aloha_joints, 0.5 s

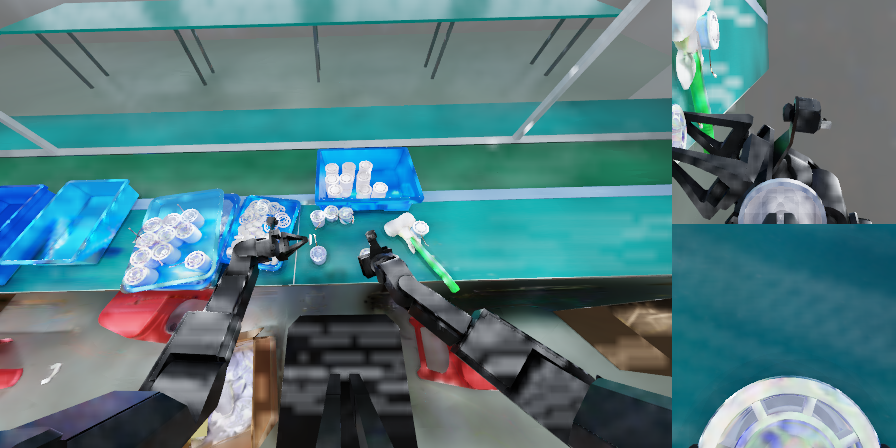R joints -2 19 47 -89 -20 -24 40, 445 -84 62, 54 20 -81, 35 -94 0, 56. L joints 2 -14 -5 67 104 -23 -76, 463 127 170, 25 -97 -2, -3 -2 100, 2. Torso joints 0. Base. Camera 215 24 692, 50 1 -87, -1 -100 -1
[0.028, -0.242, -0.082, 1.178, 1.807, -0.398, -1.332, 0.02, -0.029, 0.329, 0.822, -1.559, -0.355, -0.422, 0.699, 0.56, 0.000, 0.000, 0.000, 0.000]

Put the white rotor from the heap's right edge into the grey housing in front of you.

[0.025, -0.242, -0.178, 1.165, 1.848, -0.402, -1.260, 0.00, -0.026, 0.321, 0.818, -1.546, -0.359, -0.419, 0.693, 0.50, 0.000, 0.000, 0.000, 0.000]
